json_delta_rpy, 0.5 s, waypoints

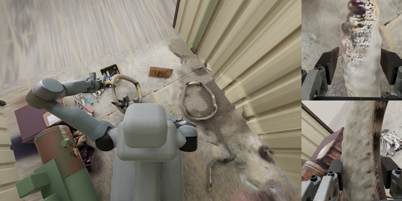R 323 300 334, 30 92 -25, 69 -39 -61, 42. L 442 314 371, 32 -36 -87, -4 -93 37, 54. Camera -47 -21 1514, 31 1 -95, 2 -100 0

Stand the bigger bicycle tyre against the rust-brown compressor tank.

{"right": {"position": {"x": -0.4, "y": 0.0, "z": -0.4}, "rotation": {"roll": 0.0, "pitch": 0.0, "yaw": 0.1}, "grip": 0.00}, "left": {"position": {"x": 0.7, "y": -1.2, "z": -0.1}, "rotation": {"roll": -0.4, "pitch": -0.4, "yaw": -0.2}, "grip": 0.00}}
